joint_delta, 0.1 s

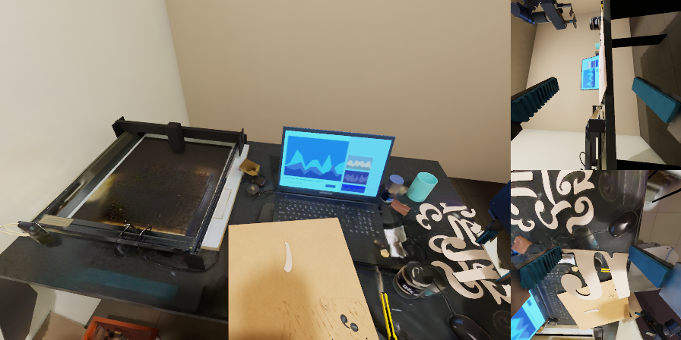R joints 155 -54 57 106 73 -135 -28, 416 -497 208, 3 -4 -100, -98 17 -4, 84. L joints -34 -110 104 -78 57 -65 88, 218 89 12, 72 -68 10, 12 -2 -99, 92. Torso joints 529. Base. Camera 152 3 687, 75 1 -66, 1 -100 1

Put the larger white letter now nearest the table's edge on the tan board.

R500497496498499507488489
